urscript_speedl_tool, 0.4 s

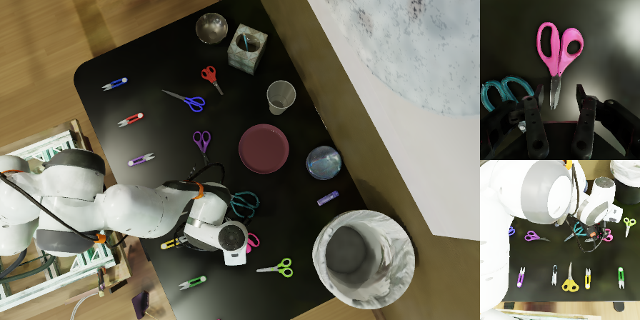R -27 1355 -81, 1 100 -2, -66 0 -75, 50. Camera 1414, -1 99 13, 100 1 0

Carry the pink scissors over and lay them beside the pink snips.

speedl(in_tool([-0.001, 0.000, 0.033, 0.01, 0.00, -0.02]), a=5)
rq_move(113)
